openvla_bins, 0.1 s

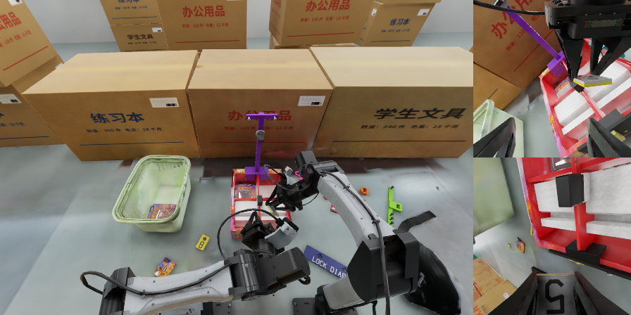R 125 166 701, -64 50 58, 76 53 38, 33. L 76 193 600, 7 -47 88, 72 63 28, 62. Camera 822, -2 -68 -73

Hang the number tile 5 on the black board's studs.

123 127 126 123 129 129 57 128 128 128 128 128 128 161
